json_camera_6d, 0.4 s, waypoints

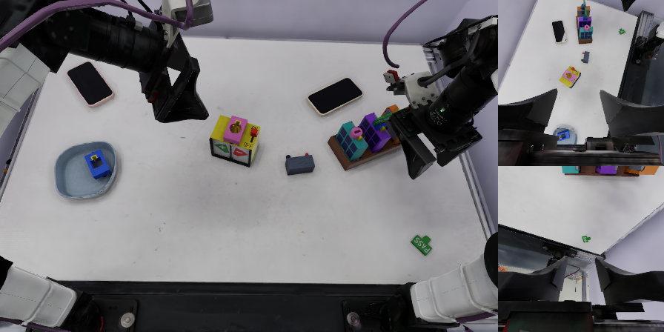R 324 -4 576, -4 47 88, 91 -35 23, 63. L -82 -123 494, 77 8 63, 29 84 -46, 95. Camera 698, 3 -44 -90
{"right": {"position": [0.324, -0.004, 0.576], "rotation": [-0.416, -0.811, 0.410, 0.908, -0.351, 0.228], "gripper": 0.063}, "left": {"position": [-0.082, -0.123, 0.494], "rotation": [0.566, -0.538, -0.625, 0.288, 0.839, -0.462], "gripper": 0.095}}

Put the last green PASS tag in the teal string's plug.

{"right": {"position": [0.364, 0.056, 0.587], "rotation": [0.350, -0.849, 0.397, 0.937, 0.328, -0.125], "gripper": 0.055}, "left": {"position": [-0.082, -0.123, 0.494], "rotation": [0.567, -0.537, -0.624, 0.290, 0.840, -0.459], "gripper": 0.095}}
